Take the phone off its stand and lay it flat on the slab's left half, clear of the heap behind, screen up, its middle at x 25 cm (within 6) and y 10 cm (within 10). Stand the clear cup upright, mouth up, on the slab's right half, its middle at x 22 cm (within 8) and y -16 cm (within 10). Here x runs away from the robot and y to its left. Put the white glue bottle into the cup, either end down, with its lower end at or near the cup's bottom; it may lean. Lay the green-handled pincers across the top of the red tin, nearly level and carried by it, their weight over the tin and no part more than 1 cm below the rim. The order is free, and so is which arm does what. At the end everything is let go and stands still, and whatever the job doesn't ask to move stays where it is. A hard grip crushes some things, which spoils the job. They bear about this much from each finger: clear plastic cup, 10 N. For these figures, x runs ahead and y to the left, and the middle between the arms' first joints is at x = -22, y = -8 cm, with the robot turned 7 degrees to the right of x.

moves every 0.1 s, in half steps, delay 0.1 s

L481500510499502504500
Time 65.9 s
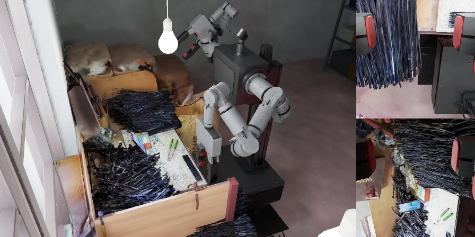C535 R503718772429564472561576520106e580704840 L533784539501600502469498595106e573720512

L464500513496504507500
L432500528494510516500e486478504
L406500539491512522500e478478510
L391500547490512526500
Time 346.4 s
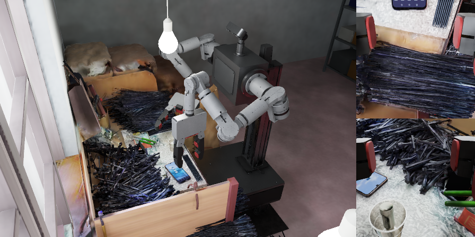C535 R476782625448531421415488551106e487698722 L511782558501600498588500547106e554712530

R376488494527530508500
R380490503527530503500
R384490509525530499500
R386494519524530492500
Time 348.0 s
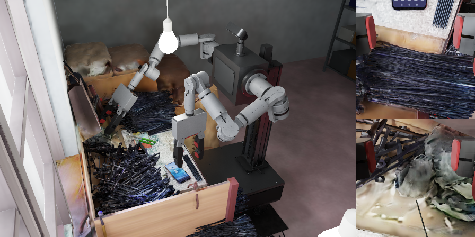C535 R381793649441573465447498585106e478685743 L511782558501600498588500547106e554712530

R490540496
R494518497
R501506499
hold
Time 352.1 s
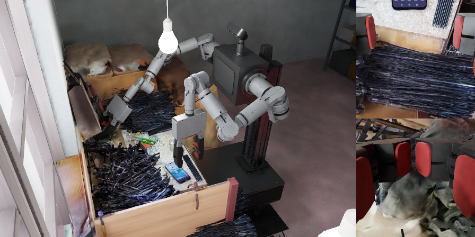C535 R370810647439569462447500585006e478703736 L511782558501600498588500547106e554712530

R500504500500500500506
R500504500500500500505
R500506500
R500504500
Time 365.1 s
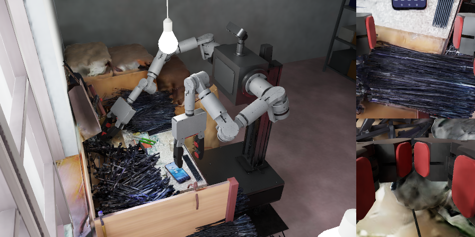C535 R375813646439569461446500584004e477702739 L511782558501600498588500547106e554712530

R500500500500500500506
R500500500500500500506
R500500500500500500506
R500500500500500500505
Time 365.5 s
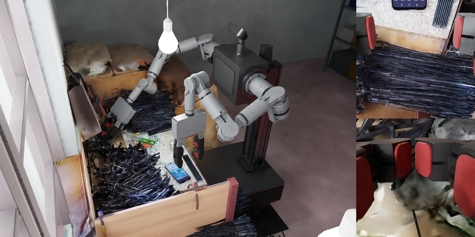C535 R375813646439569461446500584005e477702739 L511782558501600498588500547106e554712530

hold
hold
hold
hold
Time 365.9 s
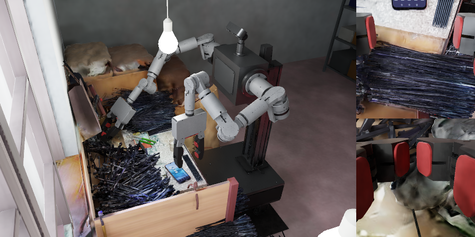C535 R375813646439569461446500584012e477702739 L511782558501600498588500547106e554712530

hold
R500500500500500500506
R500500500500500500506
R500500500500500500506
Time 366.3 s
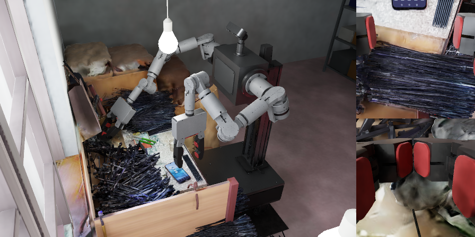C535 R375813646439569461446500584003e477702739 L511782558501600498588500547106e554712530

R501500499500500500506
R500500500500500500506
hold
hold
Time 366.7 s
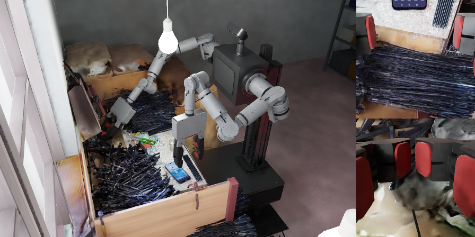C535 R375813646439569461446500584007e477702739 L511782558501600498588500547106e554712530

hold
hold
hold
hold
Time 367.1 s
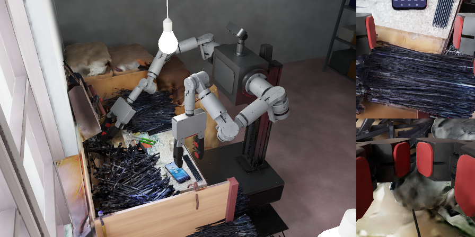C535 R375813646439569461446500584006e477702739 L511782558501600498588500547106e554712530

hold
R500500500500500500505
hold
hold
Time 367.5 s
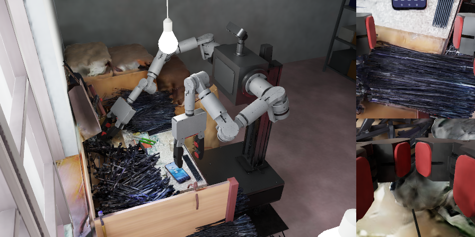C535 R375813646439569461446500584008e477702739 L511782558501600498588500547106e554712530

hold
hold
hold
R500500500500500500506
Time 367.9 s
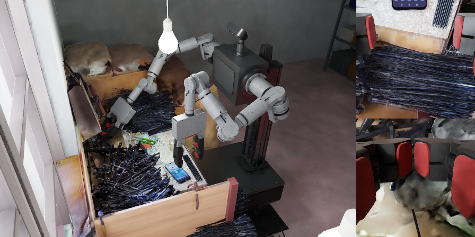C535 R375813646439569461446500584006e477702739 L511782558501600498588500547106e554712530

R500500500500500500506
R500500500500500500506
R500500500500500500506
hold
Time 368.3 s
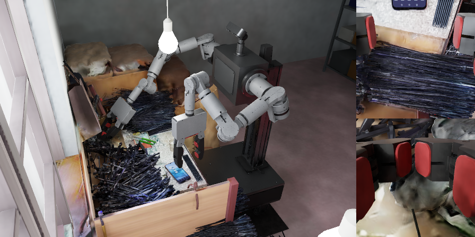C535 R375813646439569461446500584007e477702739 L511782558501600498588500547106e554712530

hold
hold
hold
hold
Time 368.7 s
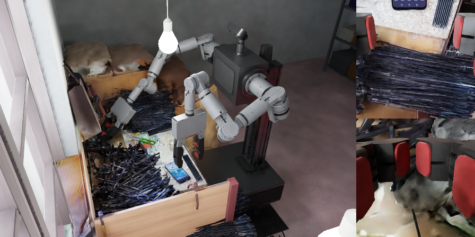C535 R375813646439569461446500584009e477702739 L511782558501600498588500547106e554712530

R500500500500500500506
R500500500500500500506
hold
hold
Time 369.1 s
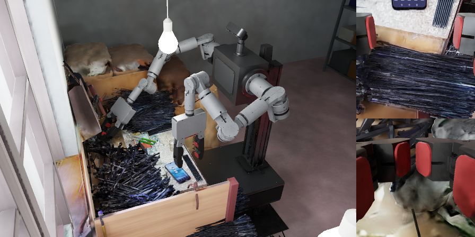C535 R375813647439569461446500584009e477702739 L511782558501600498588500547106e554712530

hold
R500500500500500500506
R500500500500500500506
R500500500500500500506
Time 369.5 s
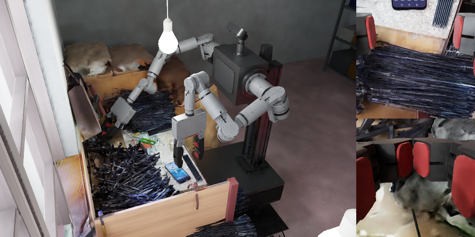C535 R375813646439569461446500584004e477702739 L511782558501600498588500547106e554712530

R500500500500500500505
R501480499
R500462500
R506446505500500500509
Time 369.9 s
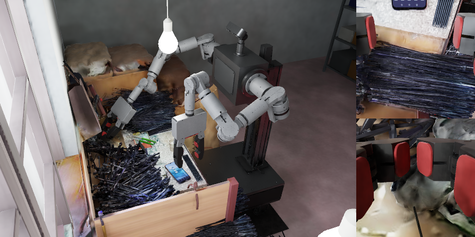C535 R376812646439569461446500584010e477699740 L511782558501600498588500547106e554712530

R513434509500500500509
R534420519500500500528
R551408530500500500530
R570418541501500499531
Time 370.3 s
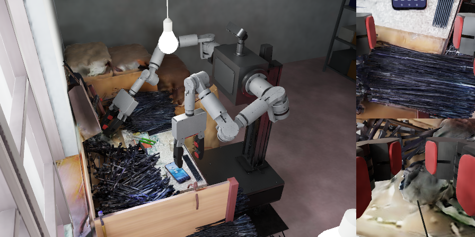C535 R382797649440570461446500584044e477686746 L511782558501600498588500547106e554712530

R577424552501500499527
R584440556503498497526
R585452557503496497517
R569464551503498497515
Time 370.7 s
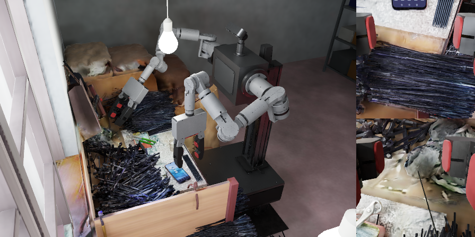C535 R400783660442572461444500583089e481670760 L511782558501600498588500547106e554712530

R559472542503498497513e526454540
R541482529501498499507
R528488520
R513494509
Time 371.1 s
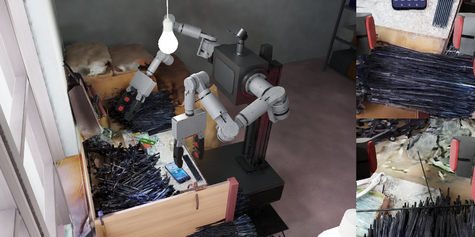C535 R411778667444573461443500582106e485661768 L511782558501600498588500547106e554712530

hold
hold
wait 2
R481508491500502500487
R464514484500502500487
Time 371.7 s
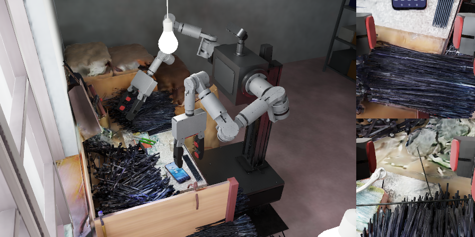C535 R411778668443573462444500583098e485662769 L511782558501600498588500547106e554712530

R446520476499504501479
R439528469499504501479
R432528468499504501481
R434530468500502500478
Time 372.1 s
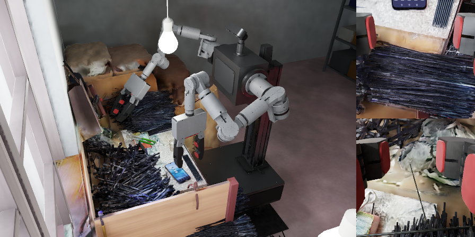C535 R398781664441572463446499584048e482667762 L511782558501600498588500547106e554712530

R436534467500502500500
R436532467499504501475
R442540469499504501471
R448546475500502500507
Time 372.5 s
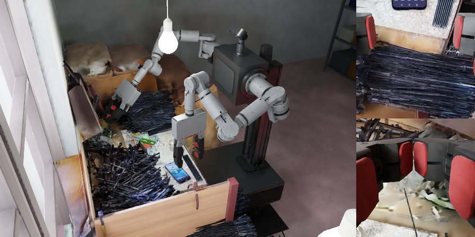C535 R383788657439571464448499586010e479676751 L511782558501600498588500547106e554712530

R459550480
R471548485499502499500
R475548489497502500487
R481552491500500500487
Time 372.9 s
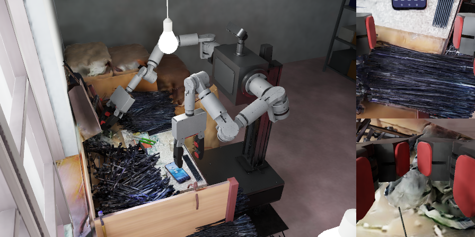C535 R375797653439571464449500586009e478687743 L511782558501600498588500547106e554712530

R485552492
R490554494
R493544496
R494536497
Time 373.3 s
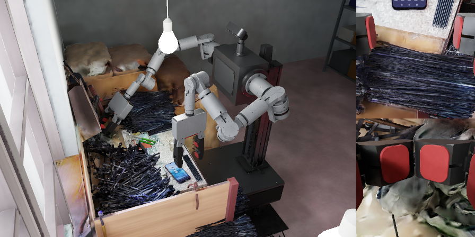C535 R371808652439571465449499586001e478696738 L511782558501600498588500547106e554712530

R497520497
R500504497
hold
hold
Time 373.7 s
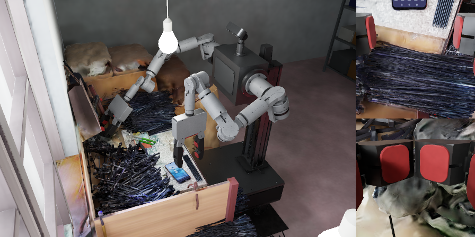C535 R371812652439571465449499586001e478700737 L511782558501600498588500547106e554712530

hold
R500504500
R500504500
R500504500
R500506500
R500504500
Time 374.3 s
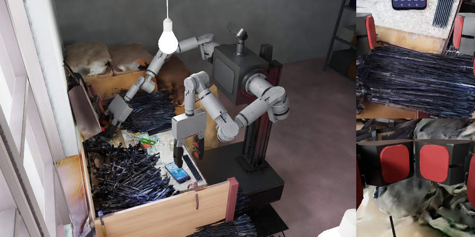C535 R371812651439571465449499586001e478700737 L511782558501600498588500547106e554712530

R500504500
R500504500
R500506500
R500504500
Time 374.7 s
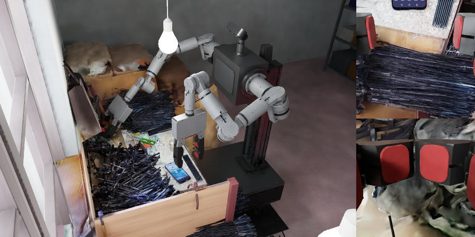C535 R371813651439571465449499586001e478701737 L511782558501600498588500547106e554712530

R500504500
R500504500
R500506500
R500506500
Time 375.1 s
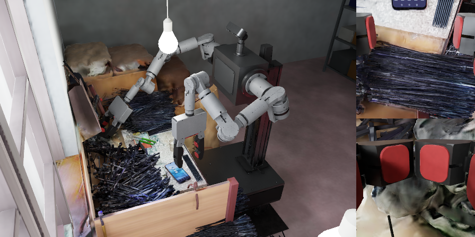C535 R371814651439571465449500586001e478702736 L511782558501600498588500547106e554712530

R501504499
R501504499
R500504500
R499504501
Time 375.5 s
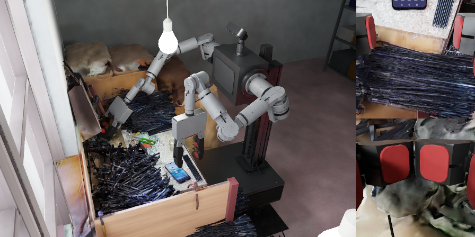C535 R371815651439571465449500586001e478703736 L511782558501600498588500547106e554712530

R500506500
R500506500
R500504500
R500504500
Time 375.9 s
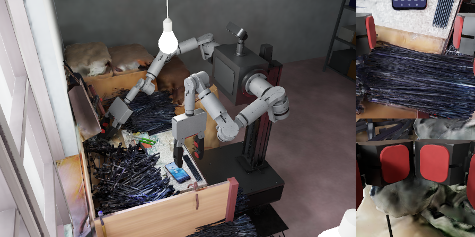C535 R370816651439571465449500586001e478703736 L511782558501600498588500547106e554712530

R500504500
R500504500
R501506499
R500506500
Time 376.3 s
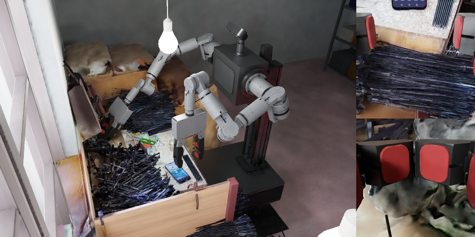C535 R370817651439571465449499586001e478704736 L511782558501600498588500547106e554712530

R501504501
R501506501
R499504501
R500500500
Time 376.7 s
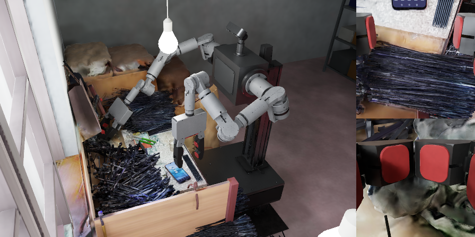C535 R370817651439570464449499586001e478705735 L511782558501600498588500547106e554712530

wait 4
R503500497
R504500493
R505500494
R507500493
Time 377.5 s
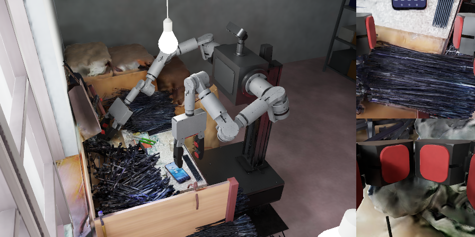C535 R370817651438570464449499586001e478705735 L511782558501600498588500547106e554712530

R505500494
R504500496
R504500496
R504500496
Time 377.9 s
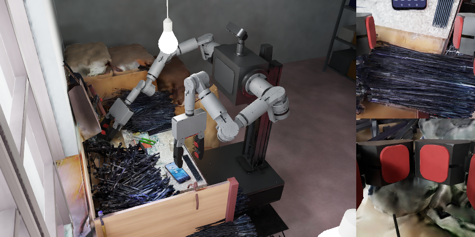C535 R371817650438570464449499586001e479704735 L511782558501600498588500547106e554712530

R504500496
R504500496
hold
R503500497
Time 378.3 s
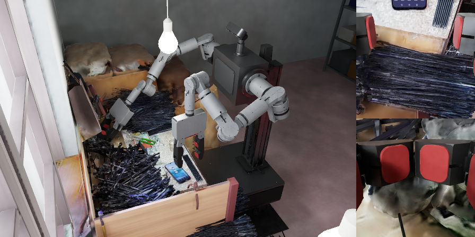C535 R372817649438570464449499586001e479704734 L511782558501600498588500547106e554712530

R503500497
R503500497
R504500496
R503500494
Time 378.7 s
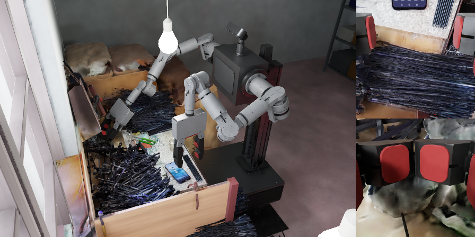C535 R373817648438570464449499586001e479704734 L511782558501600498588500547106e554712530

R503500494
R503500497
hold
hold
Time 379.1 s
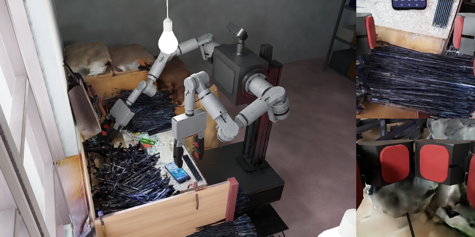C535 R373817647438570464449499586001e479704733 L511782558501600498588500547106e554712530

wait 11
R500480500
R500458500
R503440503500500500514
R509430505500500500507
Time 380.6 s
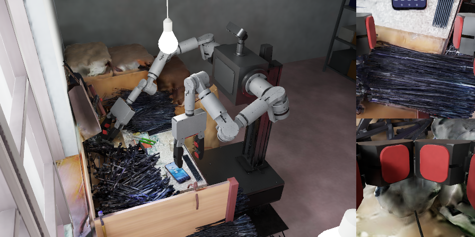C535 R375813646439571464449499586001e479699735 L511782558501600498588500547106e554712530

R526412516500500500523
R545402524500500500522
R562404539500498500532
R576412549501498501538
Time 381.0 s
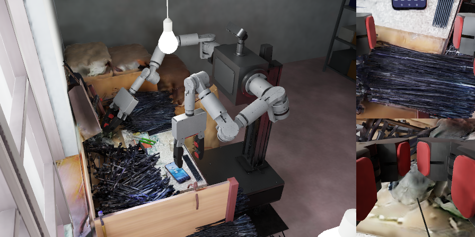C535 R383795650440571464448500586033e479682743 L511782558501600498588500547106e554712530

R584426556501496501533e524406575
R594442560501494499526
R582454549501494499525
R564466546501496499516
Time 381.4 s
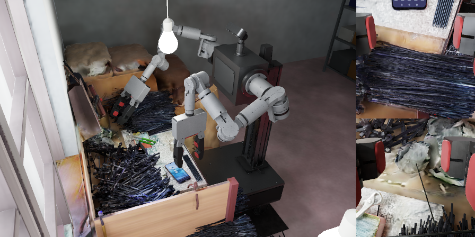C535 R402782662442572463446500584089e483664759 L511782558501600498588500547106e554712530

R540474533500496500512
R530486521500498500507
R516492509
R503496503
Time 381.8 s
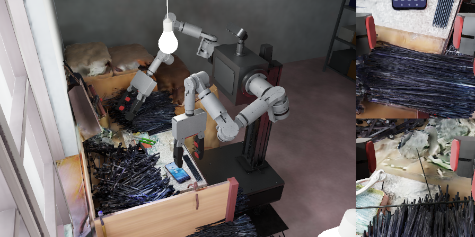C535 R412778668444573462444500583106e486659767 L511782558501600498588500547106e554712530

hold
hold
hold
hold
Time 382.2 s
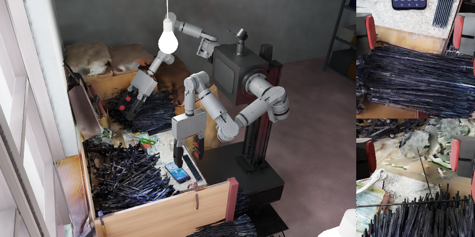C535 R412778668444573462444500583106e487659767 L511782558501600498588500547106e554712530

hold
hold
hold
hold
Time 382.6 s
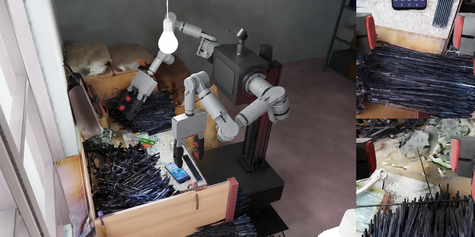C535 R412778668444573462444500583106e487659767 L511782558501600498588500547106e554712530

hold
hold
hold
hold
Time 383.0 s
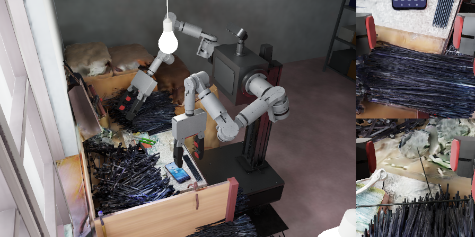C535 R412778668444573462444500583106e487659767 L511782558501600498588500547106e554712530

done
